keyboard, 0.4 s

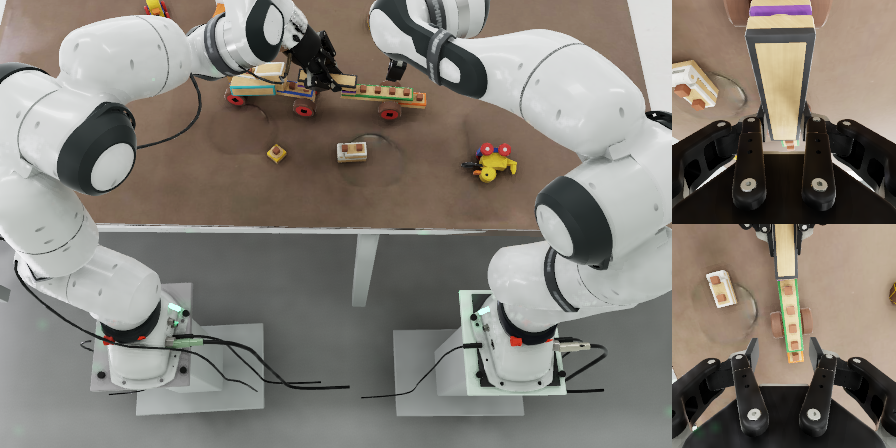R 115 968 722, -12 99 3, 18 -1 98, 56. L -1 1053 745, 53 85 -5, 14 -3 99, 32. Camera 1153, 0 93 36, 100 0 0

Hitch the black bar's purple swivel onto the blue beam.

L> f1 s2 k1 e1 l2 x32
